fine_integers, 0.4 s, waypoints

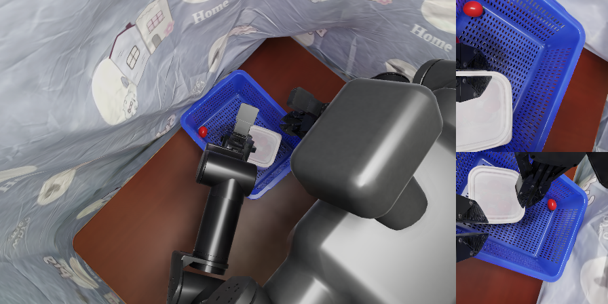R 222 -179 199, 47 15 -87, 35 -94 3, 13. L 300 -87 122, 20 -44 -87, -93 -37 -2, 7. Camera 122 172 1273, 15 -16 -98, -73 -68 0
22244,-17870,19862,-29234,-5404,-7870,1266,29965,-8702,12239,23228,-15817,6194,668

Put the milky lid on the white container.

22238,-17863,19859,-29222,-5403,-7877,1178,29870,-8569,12007,23250,-15823,6132,0
